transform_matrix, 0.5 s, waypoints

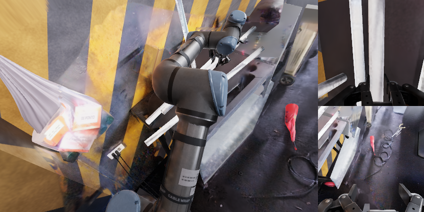R 376 -311 396, 46 -2 -89, 1 -100 3, 88. L 871 265 58, 9 33 -94, -27 -90 -34, 31. Camera 72 8 736, 44 48 -76, 49 -84 -24
right matrix: 0.886 0.013 0.463 0.376 0.024 -1.000 -0.018 -0.311 0.463 0.027 -0.886 0.396; gripper: 0.088
left matrix: 0.958 -0.271 0.094 0.871 -0.287 -0.900 0.327 0.265 -0.004 -0.340 -0.940 0.058; gripper: 0.031

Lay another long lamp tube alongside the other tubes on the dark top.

left matrix: 0.960 -0.264 0.091 0.842 -0.279 -0.903 0.327 0.278 -0.004 -0.339 -0.941 0.056; gripper: 0.000
